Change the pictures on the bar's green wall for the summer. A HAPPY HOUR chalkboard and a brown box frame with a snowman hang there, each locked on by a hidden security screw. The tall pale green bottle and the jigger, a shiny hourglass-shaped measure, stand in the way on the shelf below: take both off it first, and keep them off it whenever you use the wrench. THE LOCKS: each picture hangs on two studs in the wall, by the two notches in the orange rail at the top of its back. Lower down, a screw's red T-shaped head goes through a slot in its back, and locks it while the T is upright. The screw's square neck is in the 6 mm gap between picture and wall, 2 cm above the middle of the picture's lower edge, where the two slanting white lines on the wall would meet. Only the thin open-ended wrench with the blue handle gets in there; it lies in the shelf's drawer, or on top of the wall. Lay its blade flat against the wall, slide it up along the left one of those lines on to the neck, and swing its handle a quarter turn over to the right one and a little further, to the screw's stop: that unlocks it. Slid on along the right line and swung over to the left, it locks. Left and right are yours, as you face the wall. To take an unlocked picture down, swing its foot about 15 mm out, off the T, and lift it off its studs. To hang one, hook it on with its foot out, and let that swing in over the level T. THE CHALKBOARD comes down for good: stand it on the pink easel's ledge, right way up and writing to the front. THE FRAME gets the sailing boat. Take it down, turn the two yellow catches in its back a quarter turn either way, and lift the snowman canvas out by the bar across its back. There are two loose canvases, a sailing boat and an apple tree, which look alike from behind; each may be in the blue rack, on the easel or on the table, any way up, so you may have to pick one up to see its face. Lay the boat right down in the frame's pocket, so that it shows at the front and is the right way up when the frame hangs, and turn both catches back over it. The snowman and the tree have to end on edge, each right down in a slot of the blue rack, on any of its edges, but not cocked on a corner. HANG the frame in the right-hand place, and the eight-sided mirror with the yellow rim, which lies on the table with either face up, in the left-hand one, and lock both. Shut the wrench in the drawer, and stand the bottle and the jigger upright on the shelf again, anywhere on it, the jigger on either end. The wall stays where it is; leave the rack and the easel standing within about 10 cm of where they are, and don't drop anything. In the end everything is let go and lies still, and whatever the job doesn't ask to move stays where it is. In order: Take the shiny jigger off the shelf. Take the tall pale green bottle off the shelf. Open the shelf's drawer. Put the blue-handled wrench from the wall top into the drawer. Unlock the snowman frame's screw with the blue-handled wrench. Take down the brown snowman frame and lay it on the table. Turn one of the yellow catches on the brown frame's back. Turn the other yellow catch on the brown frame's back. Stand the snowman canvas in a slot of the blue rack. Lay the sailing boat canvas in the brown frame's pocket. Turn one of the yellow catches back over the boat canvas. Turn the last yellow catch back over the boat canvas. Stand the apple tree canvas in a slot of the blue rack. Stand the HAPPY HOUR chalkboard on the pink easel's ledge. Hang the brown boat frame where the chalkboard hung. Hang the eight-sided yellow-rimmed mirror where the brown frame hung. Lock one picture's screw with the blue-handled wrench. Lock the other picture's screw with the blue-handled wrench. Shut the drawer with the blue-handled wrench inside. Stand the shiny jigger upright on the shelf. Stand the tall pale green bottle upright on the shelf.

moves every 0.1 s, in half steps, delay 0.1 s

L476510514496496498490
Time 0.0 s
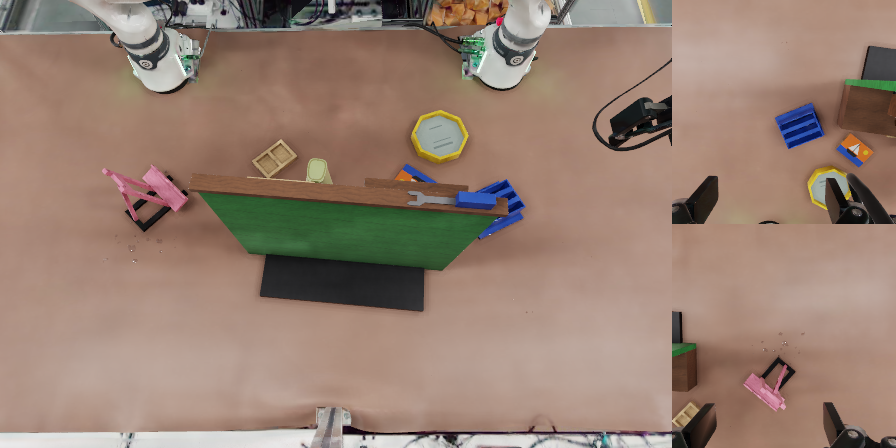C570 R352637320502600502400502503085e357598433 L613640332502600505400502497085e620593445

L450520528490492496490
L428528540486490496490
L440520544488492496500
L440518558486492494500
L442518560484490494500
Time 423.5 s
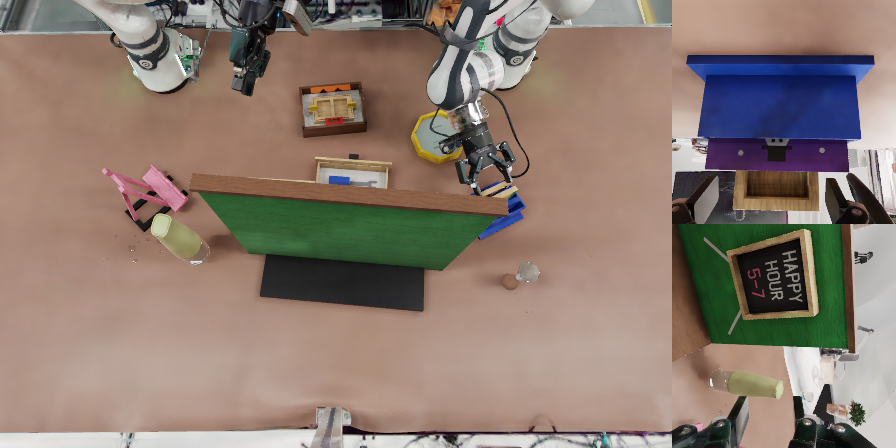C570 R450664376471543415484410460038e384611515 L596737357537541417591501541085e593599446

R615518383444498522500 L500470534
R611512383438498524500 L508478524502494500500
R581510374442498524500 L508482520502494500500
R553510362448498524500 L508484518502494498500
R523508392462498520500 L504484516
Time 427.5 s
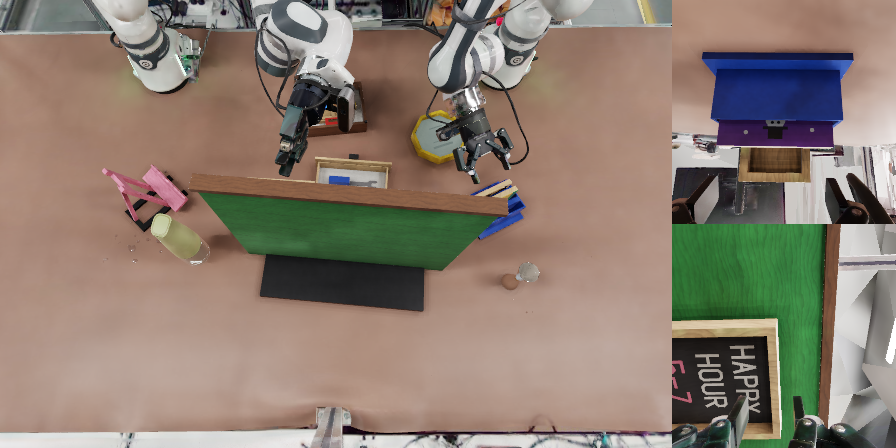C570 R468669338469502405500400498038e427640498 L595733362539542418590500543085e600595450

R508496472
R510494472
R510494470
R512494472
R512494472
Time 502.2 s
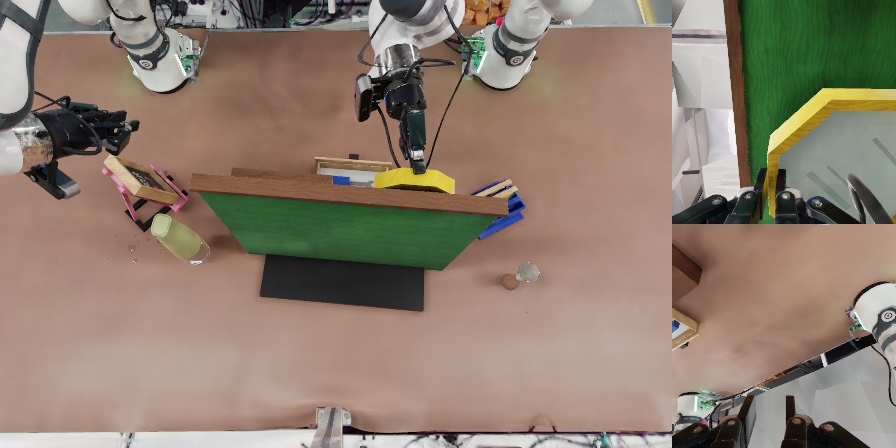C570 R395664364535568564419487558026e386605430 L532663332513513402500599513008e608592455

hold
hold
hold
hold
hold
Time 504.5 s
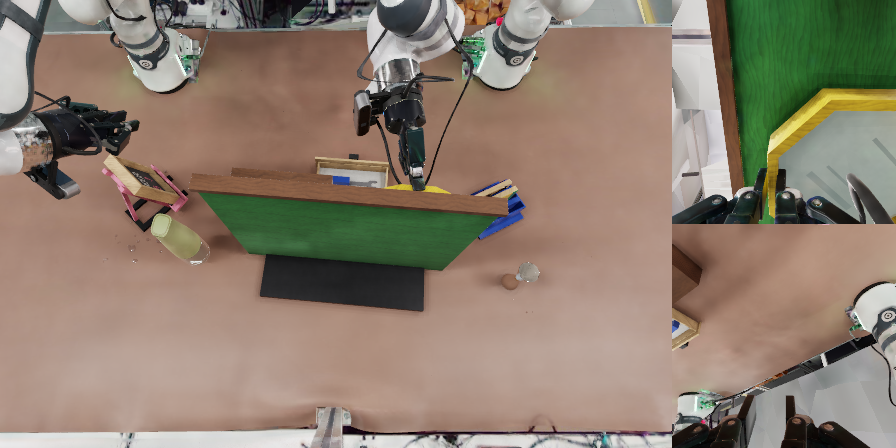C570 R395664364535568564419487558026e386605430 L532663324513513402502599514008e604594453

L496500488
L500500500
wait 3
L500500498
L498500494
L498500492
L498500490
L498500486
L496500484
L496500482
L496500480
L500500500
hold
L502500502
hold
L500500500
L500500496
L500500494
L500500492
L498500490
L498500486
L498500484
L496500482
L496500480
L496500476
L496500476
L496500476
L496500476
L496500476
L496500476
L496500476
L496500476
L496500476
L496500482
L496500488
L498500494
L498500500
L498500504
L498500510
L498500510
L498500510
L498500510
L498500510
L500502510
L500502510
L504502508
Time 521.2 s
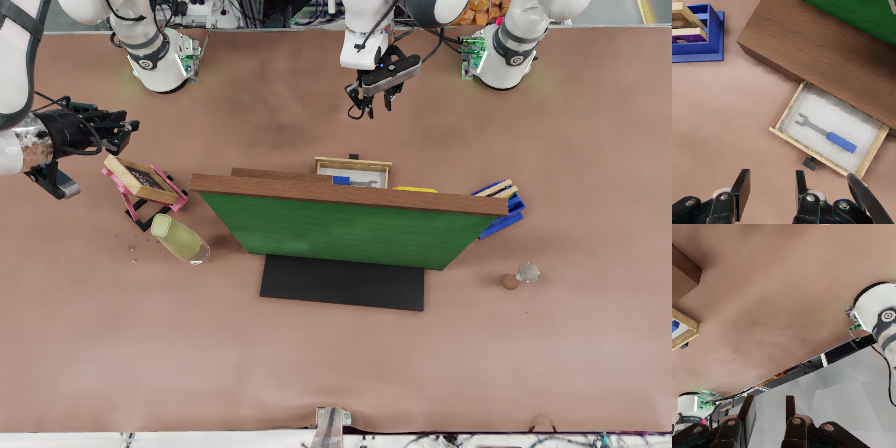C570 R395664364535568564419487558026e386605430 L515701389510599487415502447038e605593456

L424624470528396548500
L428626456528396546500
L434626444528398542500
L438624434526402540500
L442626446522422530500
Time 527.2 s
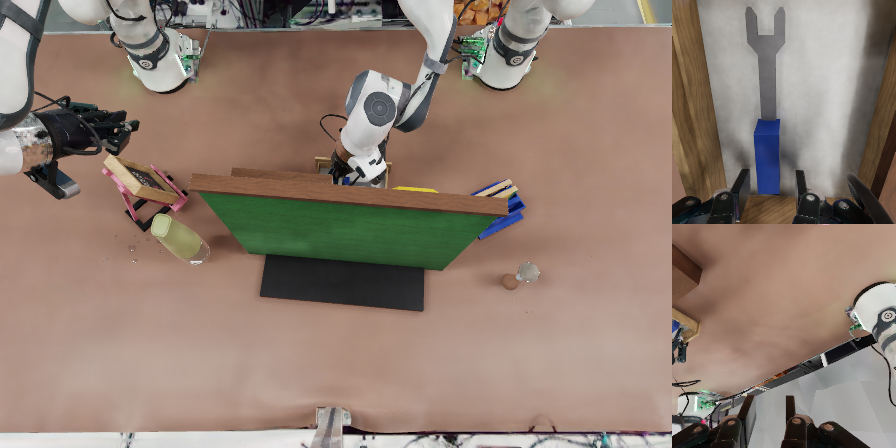C570 R395664364535568564419487558026e386605430 L489754374470595503492500400038e567618441

L504498506
L504500504
hold
hold
hold
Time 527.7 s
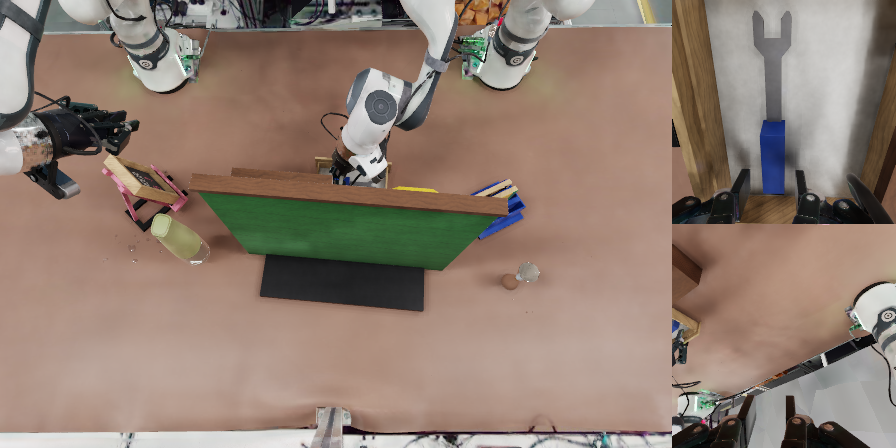C570 R395664364535568564419487558026e386605430 L490754375470595503491501400038e567617442

L500500498500500500462
L500500498500500500462
L500500498500500500463
L500500498500500500479
L500500498500500500482
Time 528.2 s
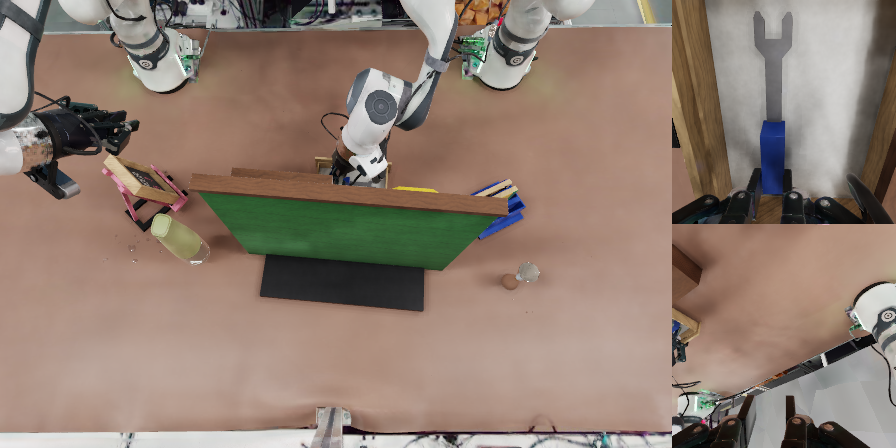C570 R395664364535568564419487558026e386605430 L490754375470595503491500400018e567617442

L500500498500500500482
L500500498500500500482
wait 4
L498476498
L498450498
L498426500
L500412506
L506408510
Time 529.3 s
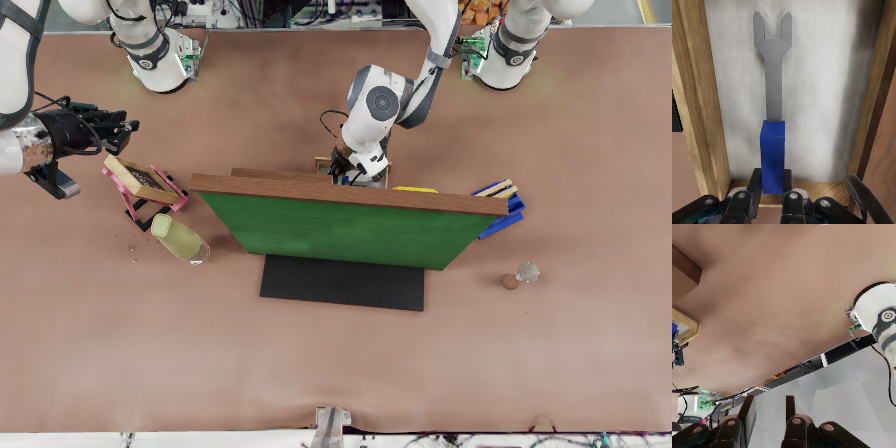C570 R395664364535568564419487558026e386605430 L489748373469595502492499400017e569615443

L512412512
L514440512502500494490
L514468510502500494490
L514490510500502494490
L512504506500502492490
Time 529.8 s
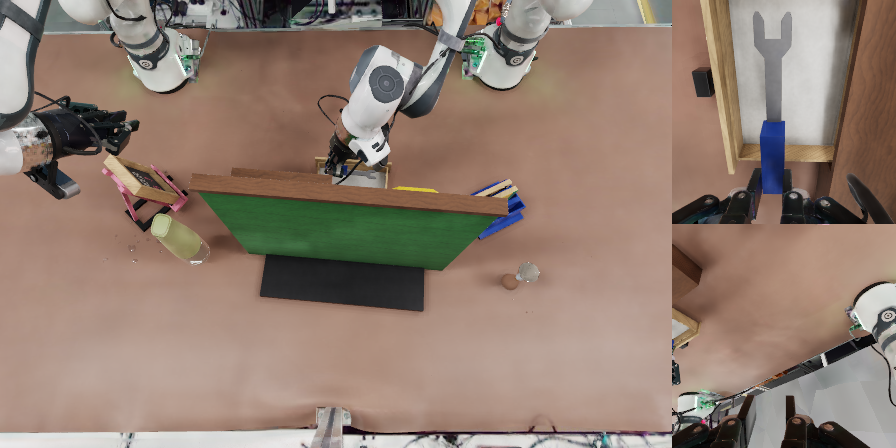C570 R395664364535568564419487558026e386605430 L488735374468595503492500400017e575609446

L510504506500502492490
L508502502500500494490
L506500502
L504500500
hold
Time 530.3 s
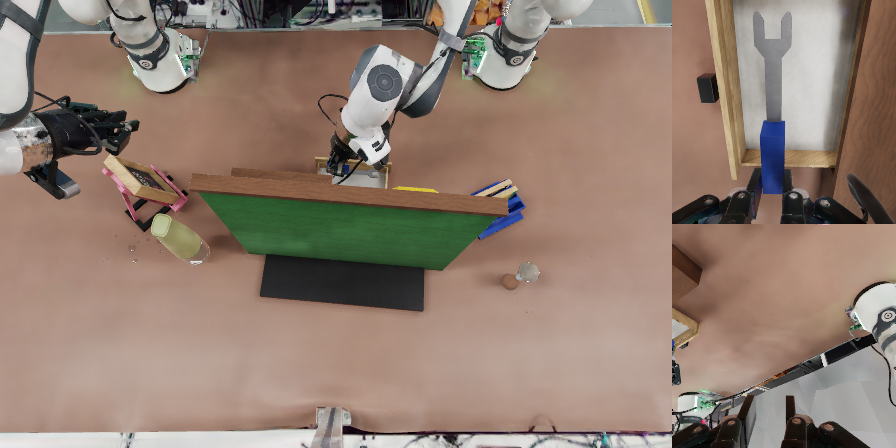C570 R395664364535568564419487558026e386605430 L489736374470595503492500400018e575608446

hold
hold
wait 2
L502458528498538496490
L504420556496574492490
L502382576494604490490
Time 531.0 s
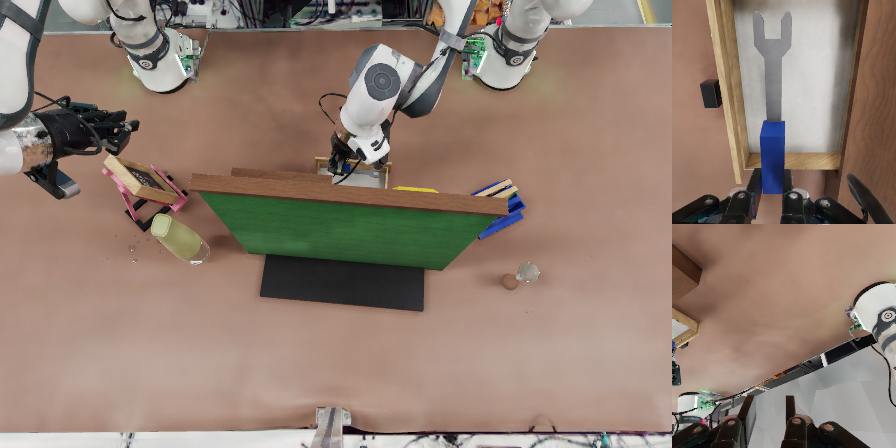C570 R395664364535568564419487558026e386605430 L490735376473596505483500401018e576607447

L500360582492618492490
L502368572484622490490
L500386562476624488490
L496416546464620486490
L490436536456616486490
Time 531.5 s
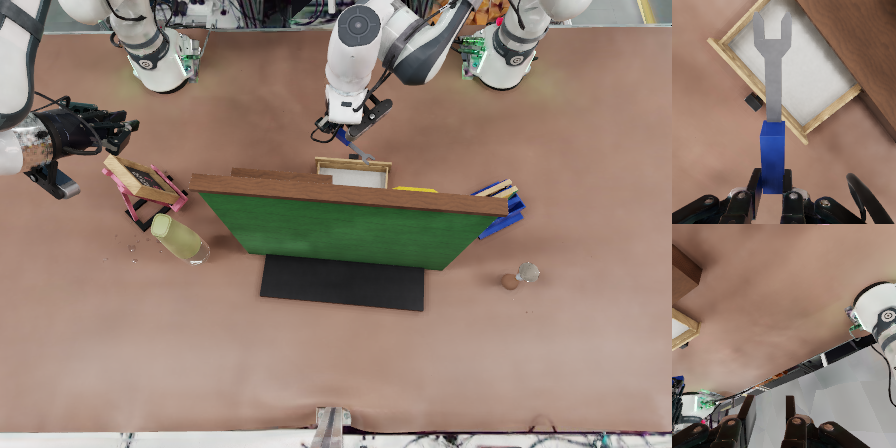C570 R395664364535568564419487558026e386605430 L494710391492599508417498444018e588599452

L488450528452612482490
L492458526450608478490
L494464520448602472490
L496466518446598468490
L494470514444592462490
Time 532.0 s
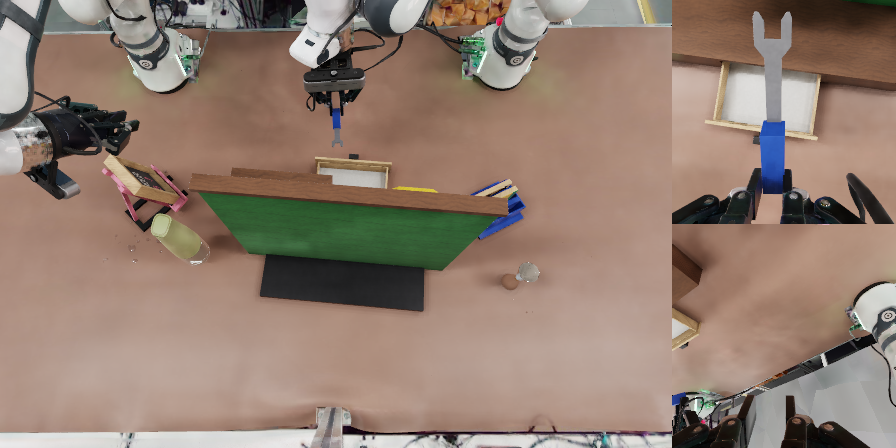C570 R395664364535568564419487558026e386605430 L494702393505597477400505502018e593596458

L494474514444588458490
L496478514446580448490
L498480512446574440490
L496480508446568432490
L492484504446562428490
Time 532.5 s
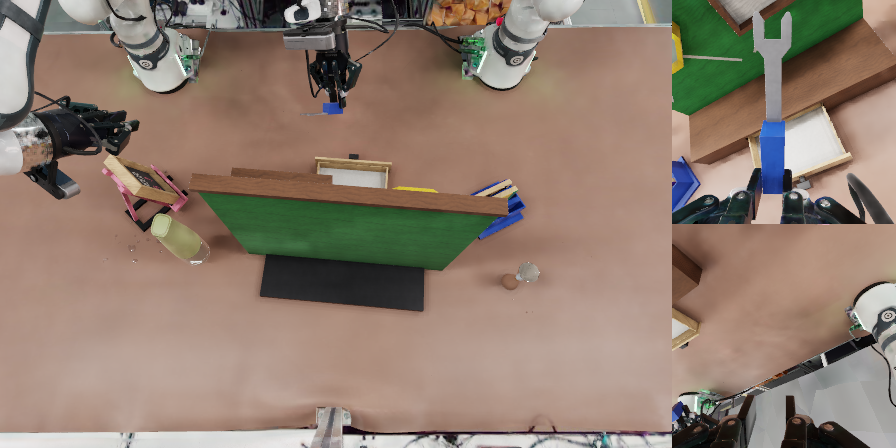C570 R395664364535568564419487558026e386605430 L496696394511577437419544540018e595595462

L490492500446556420490
L486502498445550416490
L482510496445542408490
L480514496445538404490e396552553
L480518494447530400490e390562557
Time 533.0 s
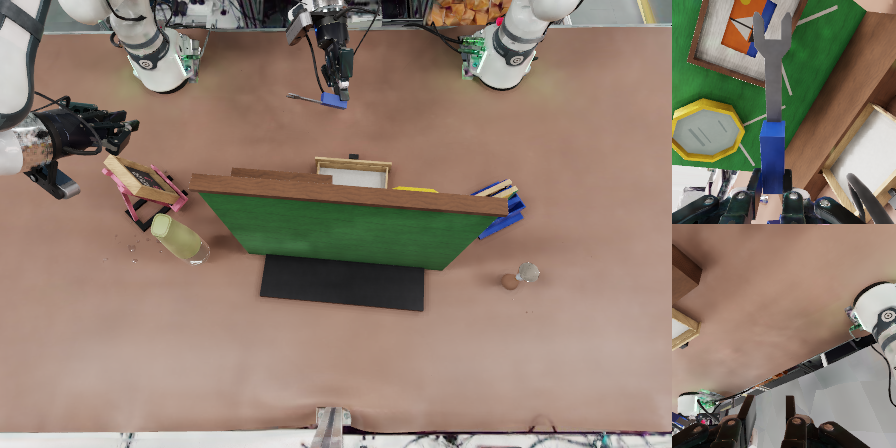C570 R395664364535568564419487558026e386605430 L498691393516536408472591531018e586599468

L480516492447526396490
L480516488447520394490
L480518486449516392490
L482522484451510388490
L484524484451506386490
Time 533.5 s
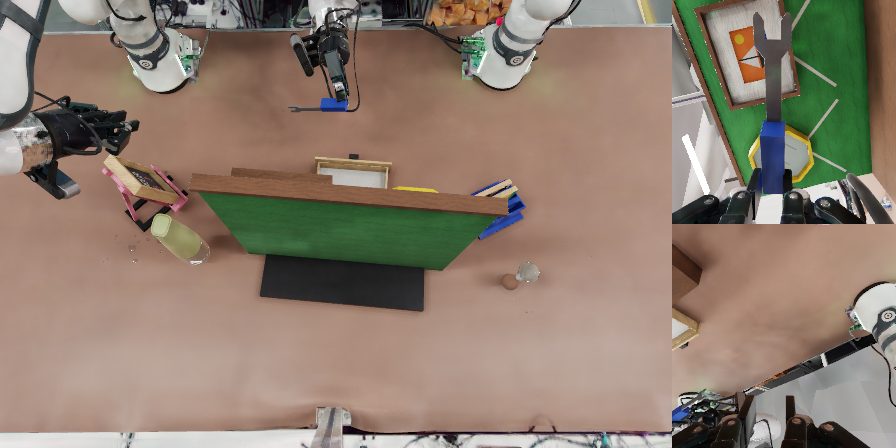C570 R395664364535568564419487558026e386605430 L498690391512498401529596501018e573607476

L488528484451500382490
L490532484451496380490
L492534484453492378490e434586546
L494538482453490378490e444580546
L496538482455486376490
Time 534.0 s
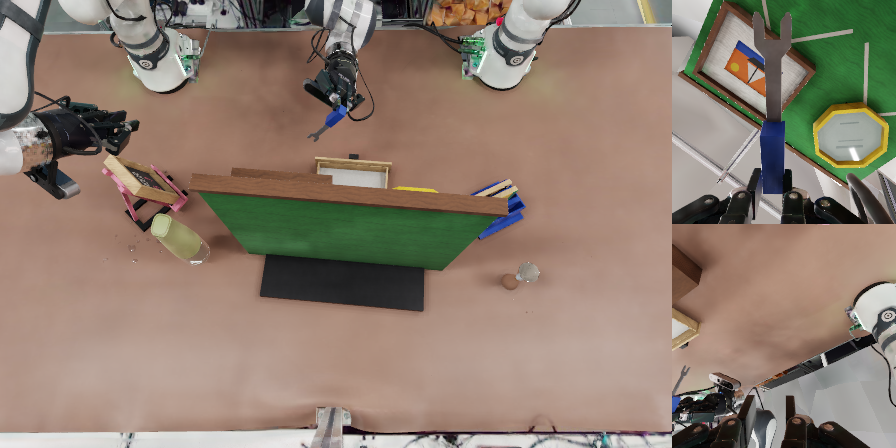C570 R395664364535568564419487558026e386605430 L497692386494462408587543476018e561620482

L498540482455484376490
L500542478455482374490
L502544474457480374490
L506548470459478372490
L508554468461476372490
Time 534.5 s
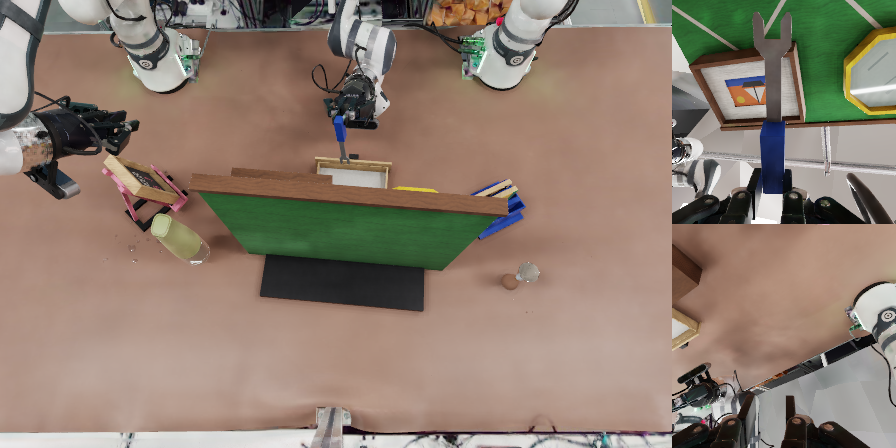C570 R395664364535568564419487558026e386605430 L496695382470451418594474481018e556626485

L508562464465476370490
L510566460469476370490e512494524
L512572454473476370490e518484518
L514574452477476372490
L514576448481476374490
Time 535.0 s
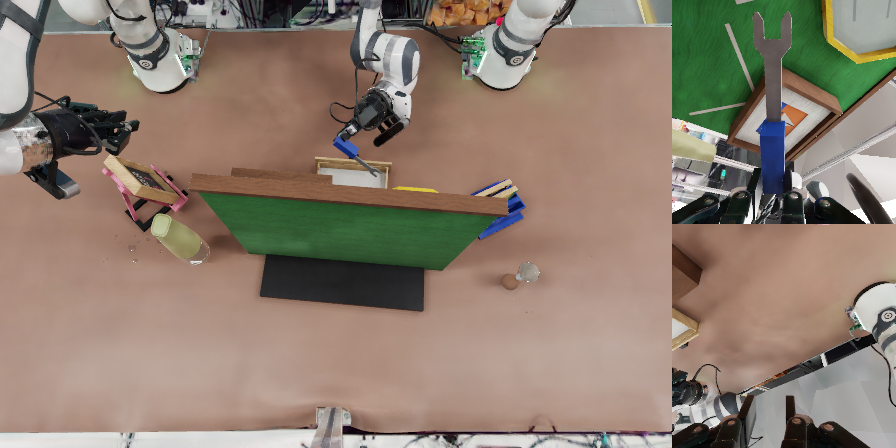C570 R395664364535568564419487558026e386605430 L496706373445473421541409503017e558624487

L516578444487476376490
L516578440491476376490
L512574438493476378490
L504574430493478380490
L496576424493480382490
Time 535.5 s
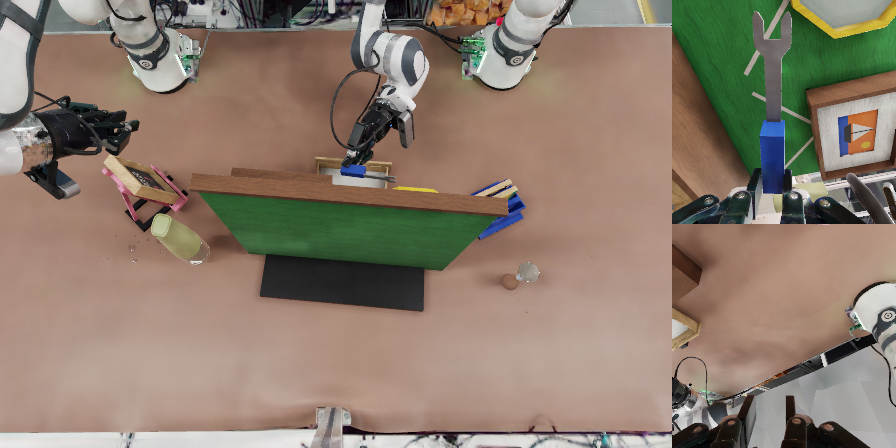C570 R395664364535568564419487558026e386605430 L500720363450510414465407509017e560622485

L494570418495486410490
L493564410496490438490
L493564408494494464490
L495568410494496478490e434590456
L491568414496498484490
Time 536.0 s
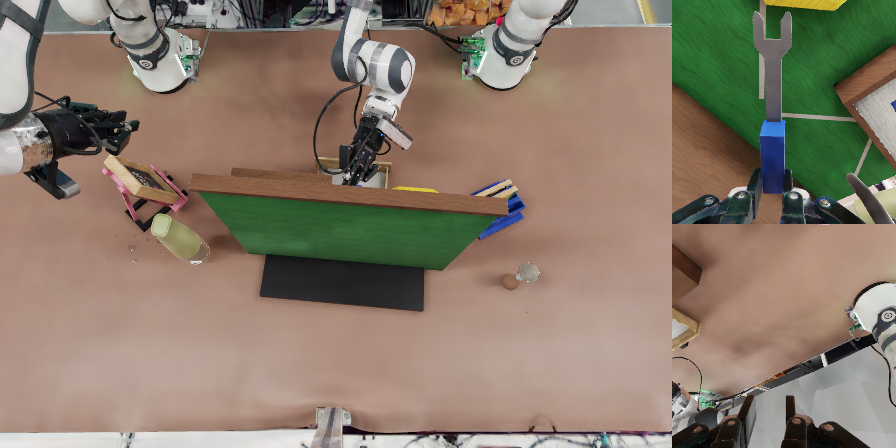C570 R395664364535568564419487558026e386605430 L500725351462525411435425507017e556624479

L487564416498500486490
L485552416500500490490
L485542414502500492490
L488538436504500492490
L490538460504500492490
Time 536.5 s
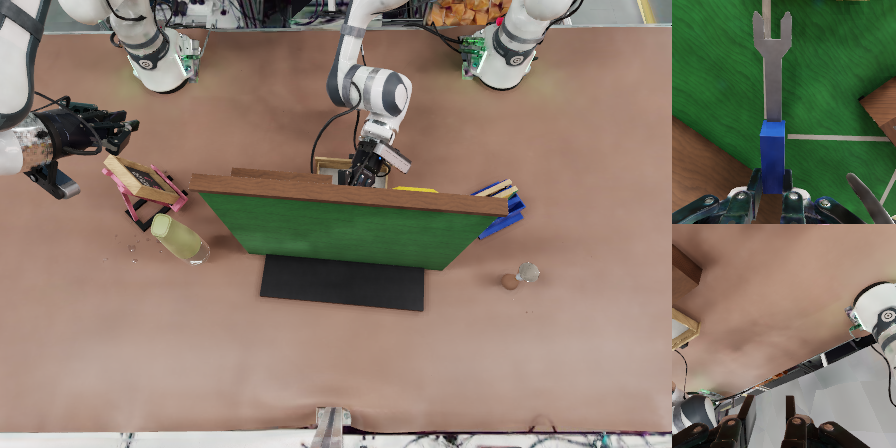C570 R395664364535568564419487558026e386605430 L499728335463524410432427508017e550632471

L492538482504500492490
L492540494504502492490
L492542498504502492490
L494540496502502492490
L496534494502500494490
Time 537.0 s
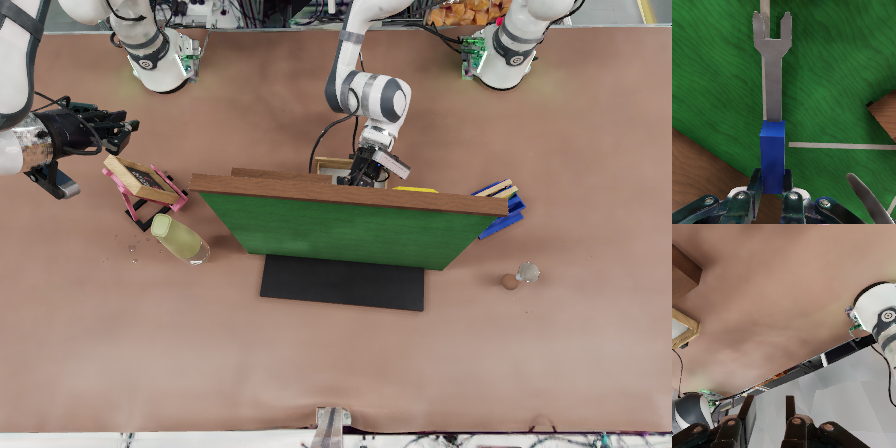C570 R395664364535568564419487558026e386605430 L498730334463525410432427507017e550633468

L498524492
L500514492
L500502494
L500496498
L502492502
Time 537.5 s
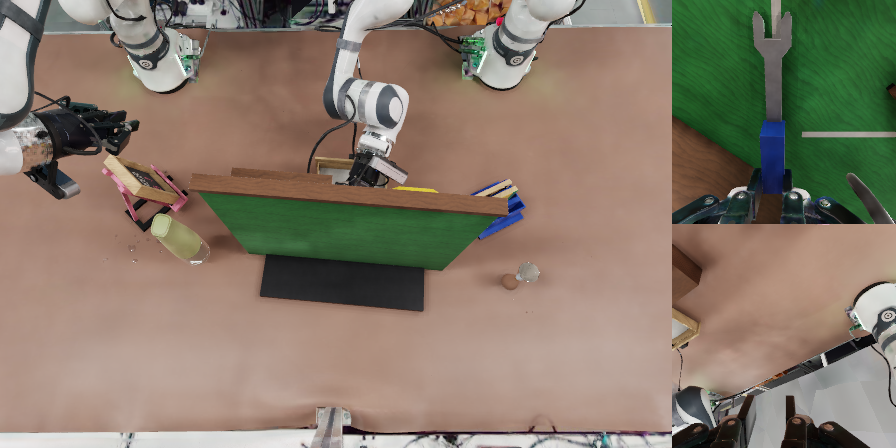C570 R395664364535568564419487558026e386605430 L498734332464527411429430508017e548637467

L502494504
L504494504
L504494504
L504494504
L504494504
L504494504
L504494504
L504494504
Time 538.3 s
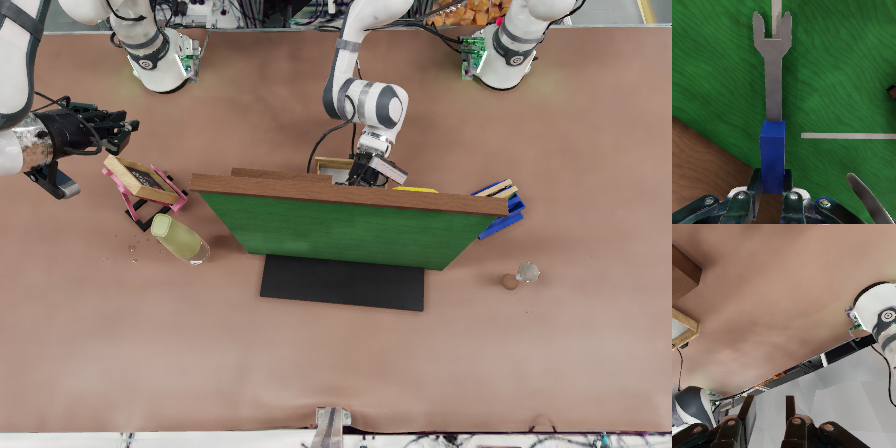C570 R395664364535568564419487558026e386605430 L498734332464527411430429507017e548637467

L504494504
L504496504
L504496504
L504498504
L504500502
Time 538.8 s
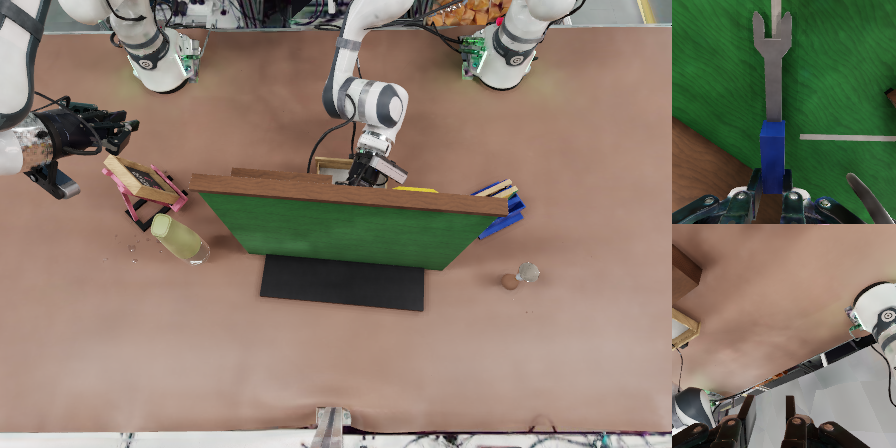C570 R395664364535568564419487558026e386605430 L498733332464527411431428506017e548636467

L502500502
hold
hold
hold
hold
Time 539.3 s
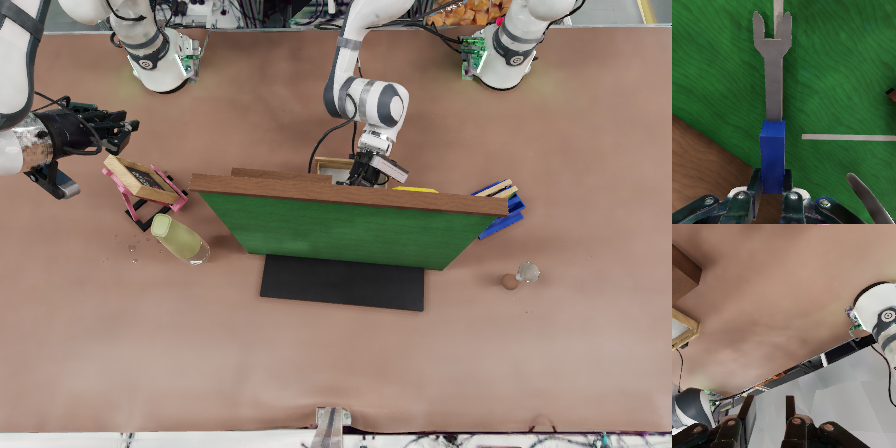C570 R395664364535568564419487558026e386605430 L498733333464527411430429506017e548636467

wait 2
L500496492
L502494486
L502492480
L502492476498498500490
L502496478
L500498478
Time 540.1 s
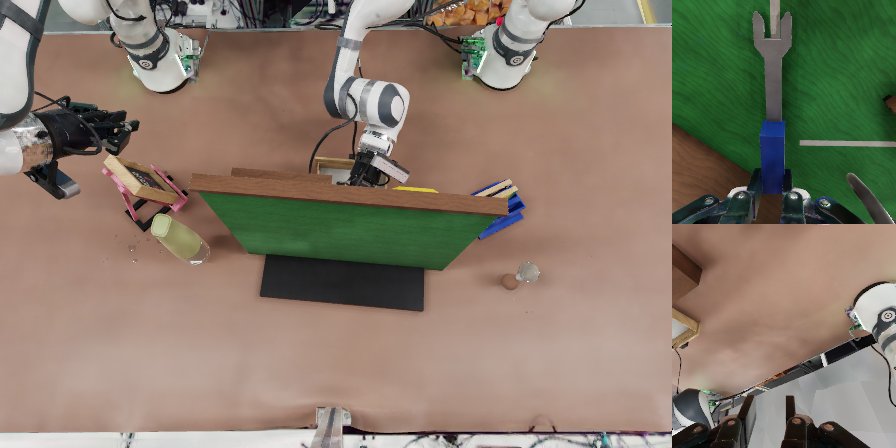C570 R395664364535568564419487558026e386605430 L499732332465526410430429507017e548636467

L498500476
L498500474
L496502474
L494502474
L492502476
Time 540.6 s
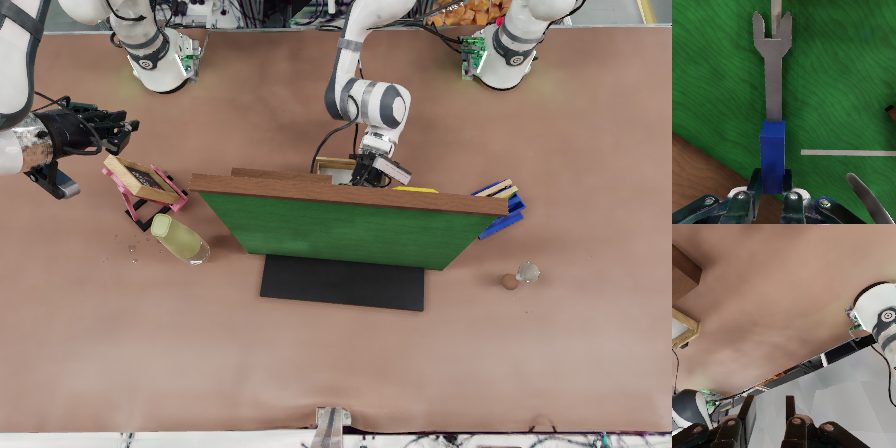C570 R395664364535568564419487558026e386605430 L500731330466526410430429506017e548636466

L492502476
L490502478
L490504480
L490504482
L488506484
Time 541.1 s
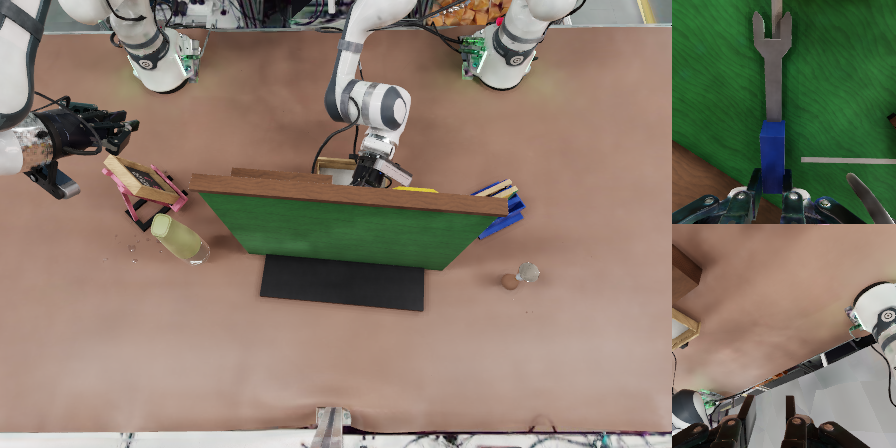C570 R395664364535568564419487558026e386605430 L501731328466525409430429506017e548636465

L488506486
L488506486
L490508488
L492512492
L494512496
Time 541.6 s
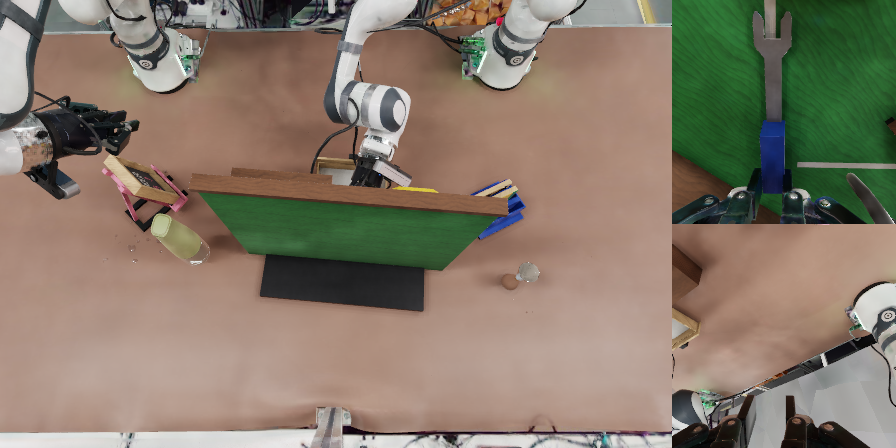C570 R395664364535568564419487558026e386605430 L500730327466525409430429507017e548636464

L496510500
L498506500
L500504502
L500504500
hold
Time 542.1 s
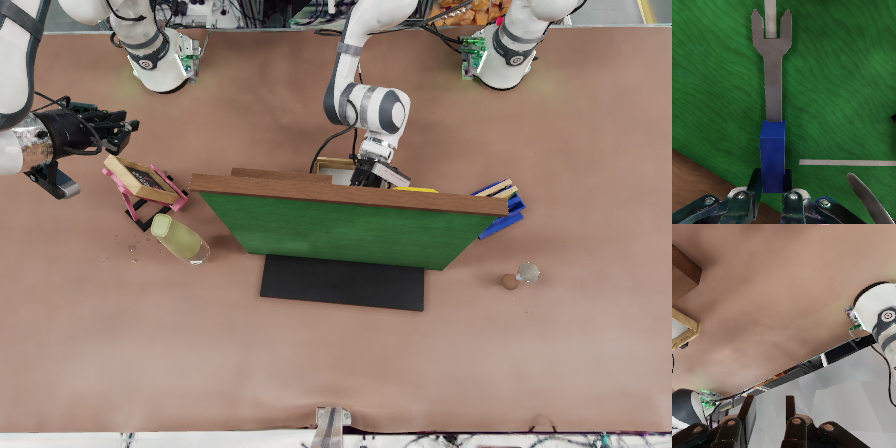C570 R395664364535568564419487558026e386605430 L499731326465526410430429507017e548636463

L502500500
L504498500
L508496500
L510494500500502500490
L512492498
L514488498
L516486498502500502490
L518484500
